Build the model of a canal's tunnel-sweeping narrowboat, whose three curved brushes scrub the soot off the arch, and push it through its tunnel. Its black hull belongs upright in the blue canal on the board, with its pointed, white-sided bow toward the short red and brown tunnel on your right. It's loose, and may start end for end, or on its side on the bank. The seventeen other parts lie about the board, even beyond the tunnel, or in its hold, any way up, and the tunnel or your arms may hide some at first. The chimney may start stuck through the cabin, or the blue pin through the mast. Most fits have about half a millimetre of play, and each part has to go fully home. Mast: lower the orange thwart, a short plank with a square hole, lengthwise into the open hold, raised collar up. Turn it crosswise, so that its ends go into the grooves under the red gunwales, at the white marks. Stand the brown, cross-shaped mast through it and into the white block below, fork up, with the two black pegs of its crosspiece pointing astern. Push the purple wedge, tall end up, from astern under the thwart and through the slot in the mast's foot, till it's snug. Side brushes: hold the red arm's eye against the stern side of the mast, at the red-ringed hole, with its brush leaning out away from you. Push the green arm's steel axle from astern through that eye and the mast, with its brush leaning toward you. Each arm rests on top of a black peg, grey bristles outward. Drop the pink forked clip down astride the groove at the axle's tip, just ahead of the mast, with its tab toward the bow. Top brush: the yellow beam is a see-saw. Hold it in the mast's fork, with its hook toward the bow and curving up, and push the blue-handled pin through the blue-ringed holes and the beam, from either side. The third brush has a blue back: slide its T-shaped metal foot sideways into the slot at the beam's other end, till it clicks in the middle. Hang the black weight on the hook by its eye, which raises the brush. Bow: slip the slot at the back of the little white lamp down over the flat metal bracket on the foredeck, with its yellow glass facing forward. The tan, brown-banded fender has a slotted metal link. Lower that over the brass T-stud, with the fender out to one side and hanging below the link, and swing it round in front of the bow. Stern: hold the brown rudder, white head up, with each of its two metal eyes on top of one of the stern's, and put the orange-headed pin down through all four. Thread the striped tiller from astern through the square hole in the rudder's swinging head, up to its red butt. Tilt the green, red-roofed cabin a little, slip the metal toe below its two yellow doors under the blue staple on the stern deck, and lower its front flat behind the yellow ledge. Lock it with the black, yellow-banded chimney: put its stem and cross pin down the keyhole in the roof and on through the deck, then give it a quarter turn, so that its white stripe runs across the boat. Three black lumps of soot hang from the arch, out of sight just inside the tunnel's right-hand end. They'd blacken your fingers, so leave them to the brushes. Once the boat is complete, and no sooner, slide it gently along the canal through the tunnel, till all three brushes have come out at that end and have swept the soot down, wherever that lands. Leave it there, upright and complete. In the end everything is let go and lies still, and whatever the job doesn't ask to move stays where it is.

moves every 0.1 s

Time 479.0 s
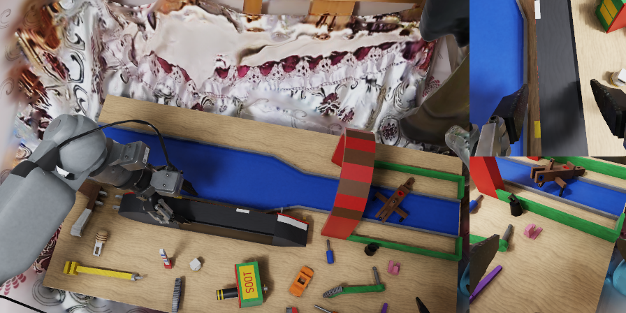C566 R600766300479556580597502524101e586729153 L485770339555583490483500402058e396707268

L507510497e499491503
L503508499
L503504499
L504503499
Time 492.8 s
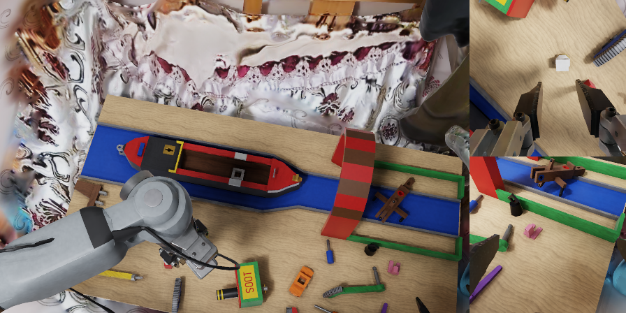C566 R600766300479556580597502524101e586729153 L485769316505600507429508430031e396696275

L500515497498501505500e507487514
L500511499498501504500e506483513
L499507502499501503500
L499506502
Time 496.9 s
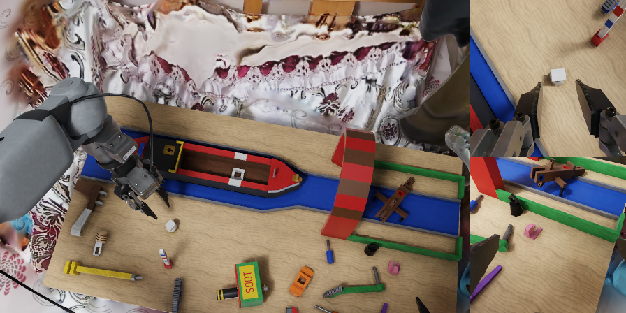C566 R600766300479556580597502524101e586729153 L468773339535589471435501424031e403674286

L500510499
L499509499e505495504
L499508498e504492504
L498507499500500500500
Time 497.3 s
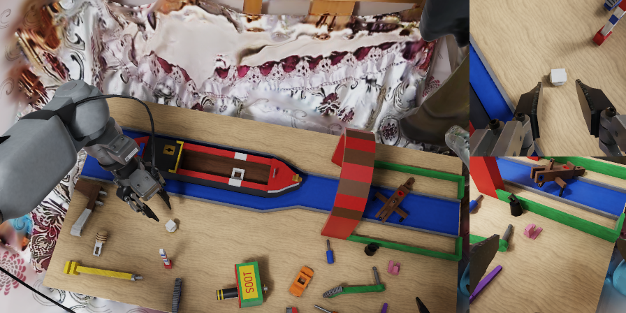C566 R600766300479556580597502524101e586729153 L469776338536588470434501424031e405674288

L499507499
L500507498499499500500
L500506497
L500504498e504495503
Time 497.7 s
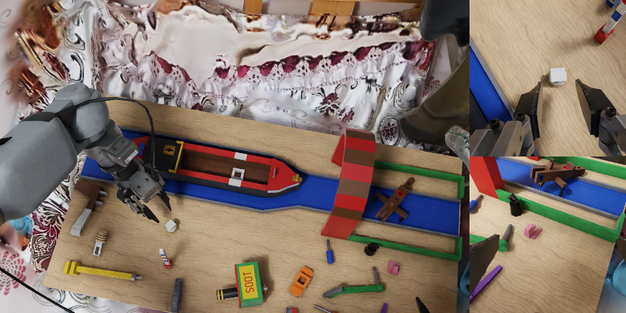C566 R600766300479556580597502524101e586729153 L469778338537588470435501424031e406674288

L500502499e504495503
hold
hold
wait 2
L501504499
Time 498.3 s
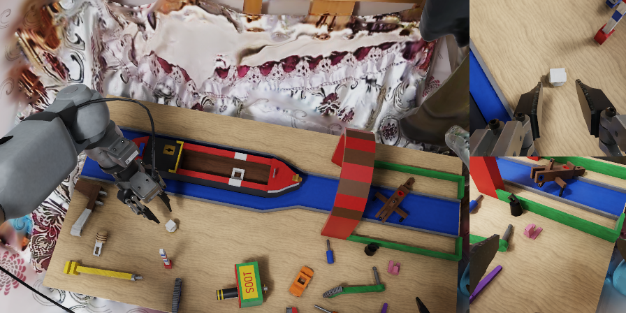C566 R600766300479556580597502524101e586729153 L469778338536588470435501424031e406673289

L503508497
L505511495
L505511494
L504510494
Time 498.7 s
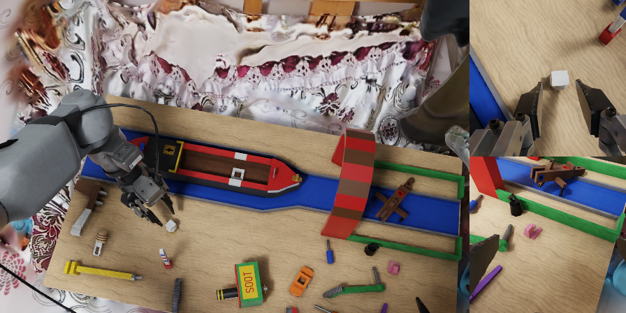C566 R600766300479556580597502524101e586729153 L470782337536588470435501424031e407674290

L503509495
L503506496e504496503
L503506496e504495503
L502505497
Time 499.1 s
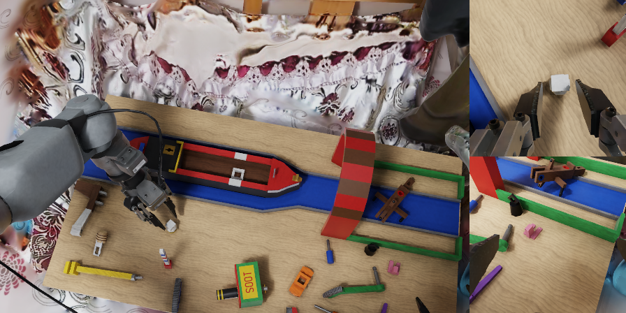C566 R600766300479556580597502524101e586729153 L471784336536588470435501424031e408674290

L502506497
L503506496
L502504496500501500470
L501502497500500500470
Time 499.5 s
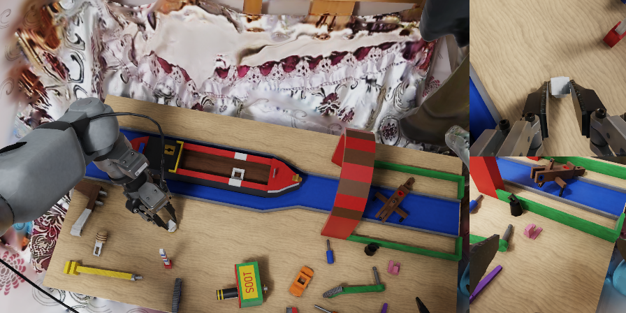C566 R600766300479556580597502524101e586729153 L472786336536588470435501424019e408674291

L500501498500500500480
L500501499500500500485
L500501499500500500485
L500501499499500500485
hold
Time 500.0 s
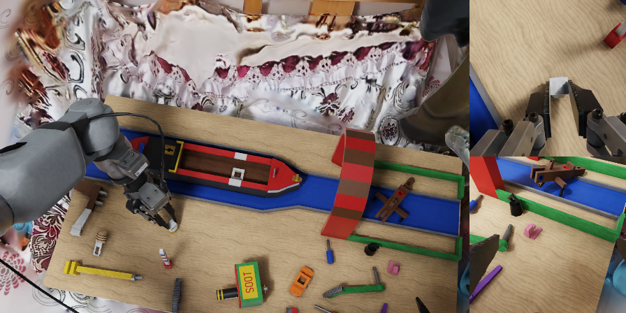C566 R600766300479556580597502524101e586729153 L472786335536588470435501424017e408674291

hold
hold
hold
L500493500
L500486501
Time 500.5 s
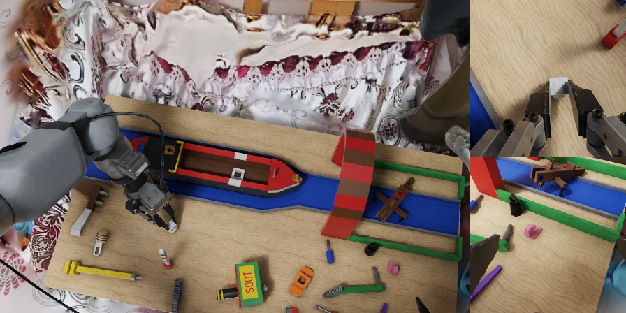C566 R600766300479556580597502524101e586729153 L472785335536588469435500424017e407673290

L505476495504504498490
L509472488508508496490
L516470480511511494490
L519471477512513493490
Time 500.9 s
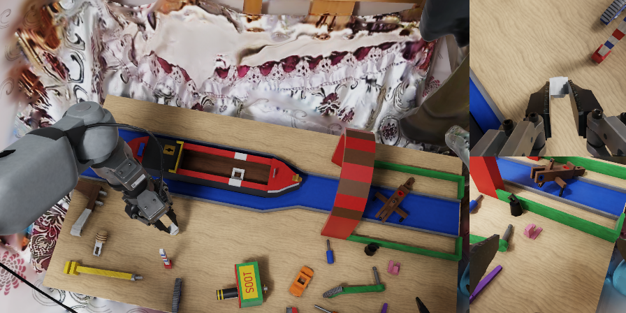C566 R600766300479556580597502524101e586729153 L475776330537590475427511432017e401668284

L521472477512514492490
L522473480512515492490
L523474482513514492490e483503479
L524475484513514493490e484506480
